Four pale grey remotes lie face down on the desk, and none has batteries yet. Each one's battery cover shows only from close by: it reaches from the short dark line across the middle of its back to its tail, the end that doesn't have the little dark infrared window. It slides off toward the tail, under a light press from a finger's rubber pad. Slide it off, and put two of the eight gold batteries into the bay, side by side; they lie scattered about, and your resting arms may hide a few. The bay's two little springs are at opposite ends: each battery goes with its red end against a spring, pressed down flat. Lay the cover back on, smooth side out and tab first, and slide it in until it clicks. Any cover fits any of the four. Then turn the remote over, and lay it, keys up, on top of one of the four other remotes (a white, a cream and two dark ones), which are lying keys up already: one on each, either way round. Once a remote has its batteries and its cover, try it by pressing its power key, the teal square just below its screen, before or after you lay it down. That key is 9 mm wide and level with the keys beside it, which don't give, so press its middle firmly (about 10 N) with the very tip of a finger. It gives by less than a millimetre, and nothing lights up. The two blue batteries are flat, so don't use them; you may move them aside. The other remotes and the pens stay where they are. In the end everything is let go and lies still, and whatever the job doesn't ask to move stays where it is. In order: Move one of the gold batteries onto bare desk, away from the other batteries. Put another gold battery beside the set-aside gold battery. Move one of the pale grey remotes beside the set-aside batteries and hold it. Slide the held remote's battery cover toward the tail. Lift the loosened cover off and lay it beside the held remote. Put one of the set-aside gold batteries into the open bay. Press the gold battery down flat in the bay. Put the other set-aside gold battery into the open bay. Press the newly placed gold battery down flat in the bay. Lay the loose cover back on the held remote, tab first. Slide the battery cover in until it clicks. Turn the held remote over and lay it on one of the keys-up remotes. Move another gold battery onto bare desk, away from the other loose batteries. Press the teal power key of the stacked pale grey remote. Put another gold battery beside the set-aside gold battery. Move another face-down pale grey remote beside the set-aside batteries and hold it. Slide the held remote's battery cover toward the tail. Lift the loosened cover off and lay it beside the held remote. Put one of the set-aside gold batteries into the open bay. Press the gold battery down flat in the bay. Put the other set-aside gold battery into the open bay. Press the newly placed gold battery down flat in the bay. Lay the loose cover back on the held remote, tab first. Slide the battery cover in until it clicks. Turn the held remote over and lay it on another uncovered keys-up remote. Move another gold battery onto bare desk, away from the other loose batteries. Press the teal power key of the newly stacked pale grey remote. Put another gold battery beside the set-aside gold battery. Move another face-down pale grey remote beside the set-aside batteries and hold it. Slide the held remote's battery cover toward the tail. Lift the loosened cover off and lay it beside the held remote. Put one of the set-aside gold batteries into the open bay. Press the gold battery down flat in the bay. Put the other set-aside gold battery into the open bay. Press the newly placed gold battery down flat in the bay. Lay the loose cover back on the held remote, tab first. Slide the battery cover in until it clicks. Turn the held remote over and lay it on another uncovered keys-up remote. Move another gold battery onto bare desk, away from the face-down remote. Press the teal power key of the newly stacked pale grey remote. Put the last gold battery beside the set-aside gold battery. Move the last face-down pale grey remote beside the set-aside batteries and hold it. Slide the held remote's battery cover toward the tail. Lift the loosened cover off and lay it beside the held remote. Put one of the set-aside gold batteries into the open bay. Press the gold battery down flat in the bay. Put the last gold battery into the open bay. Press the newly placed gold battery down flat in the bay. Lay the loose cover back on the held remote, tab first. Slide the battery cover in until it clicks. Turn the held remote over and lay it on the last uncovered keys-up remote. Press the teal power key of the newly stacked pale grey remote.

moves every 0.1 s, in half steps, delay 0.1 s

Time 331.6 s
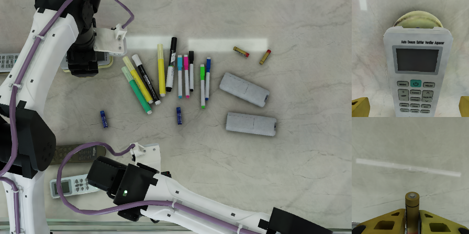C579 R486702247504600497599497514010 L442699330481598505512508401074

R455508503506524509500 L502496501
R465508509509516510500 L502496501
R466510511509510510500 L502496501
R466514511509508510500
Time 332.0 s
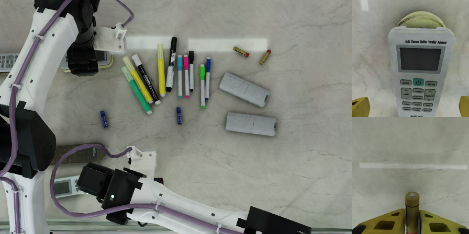C579 R483706245506600496600494504010 L442698331481598506512508401074

R466518511507506511500
R468514510509504510500
R470508510509504510500
R471502508509504510500
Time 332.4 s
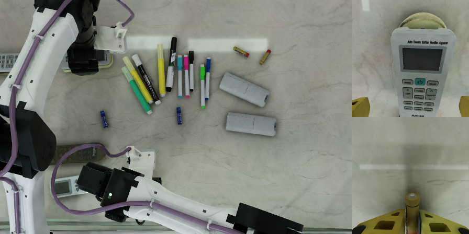C579 R481711246506600496600494503010 L443698331481598506512509401074

R473500509509504510500
R473500509506504509500
R473500507506504509500
R473500507508504508500
R477500506508504508500
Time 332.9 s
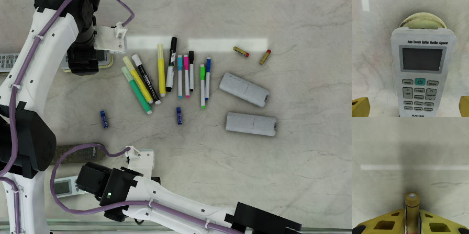C579 R481711246506600496600494503010 L443698331481598507512509401074

R477500506506504509500
R479500507506502509500
R483500506506502507500
R489500507505502505500
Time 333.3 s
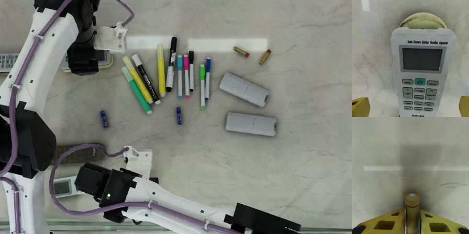C579 R479711246504600497600496502010 L443698331481598507512509401074

R497500505
R501500504
R505500503
R507500502
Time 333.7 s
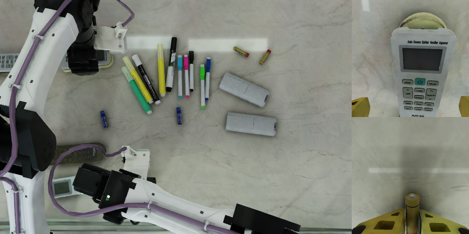C579 R477711247501600498600499501010 L443698331481598507512509401074

R507500502
R507500502
R507500502
R507500502
R506500500
R506500500
R506500500
R506500500501500498518 L499500498500500500460
R506500500501500498518 L501502498500500500460
R512474497499500498512 L499502498500500500460
R514450492498500499500 L499502498500500500466
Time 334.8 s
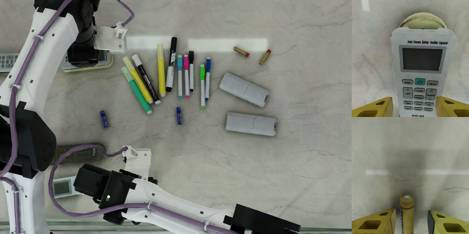C579 R478711247503600500600497501027 L443698331481598507512509401030

R542442493495500495500 L499502498500500500476
R567436495494500491500
R590428512496502499500 L503508495
R601426532498502507500 L507516494498502501500
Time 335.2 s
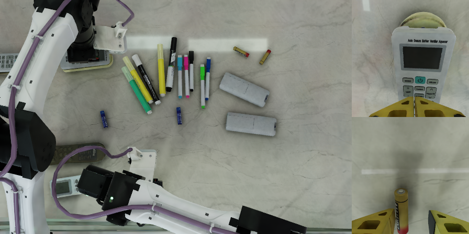C579 R482710246506600499600494501027 L443697331481598507512509401000

R629430551499504511500 L508518498
R641436558501502512500 L507518504
R649446556501500512500 L504514509
R647454555501496512500 L503512510
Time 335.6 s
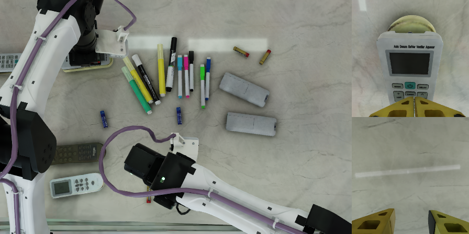C579 R507702253507600498599492493027 L443699329481598504511507401000

R655460547496494509500 L501510512
R662464536493492504500 L501510512
R659468533493492506500 L501510512
R655472530493488506500 L503508512
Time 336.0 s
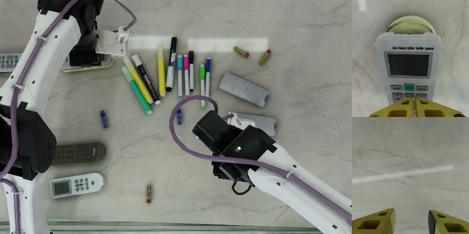C579 R535698263506600497599494486027 L443699329481598505511507401000

R648476530494488508500 L501508510
R642478531494486508500 L500508506
R639480557501484510500 L501508502
R637480582507482511500 L500506500
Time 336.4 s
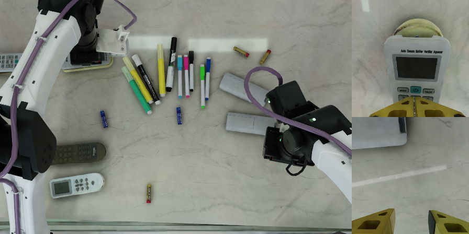C579 R561697271504600495598495481027 L444699330481598507511509401000

R642484587509482510500 L500504500
R645488588508482508500 L500504500
R649494581508482508500 L500504500
R653496578510482508500 L500504500
